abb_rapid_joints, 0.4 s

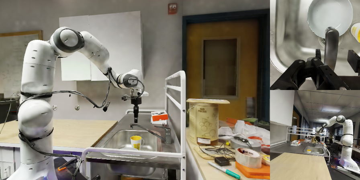R joints -9 6 0 -122 0 126 40, 542 -87 309, -3 1 -100, 76 65 -2, 52. Camera -134 -677 557, 75 66 -4, 66 -75 -1
MoveAbsJ [-9.3,6.1,0.1,-121.8,0.0,126.2,39.9], vmax, fine, tool0;
g_MoveTo 51.5;

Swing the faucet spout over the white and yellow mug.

MoveAbsJ [-9.6,9.1,0.1,-124.8,-0.1,133.5,37.6], vmax, fine, tool0;
g_MoveTo 47.8;
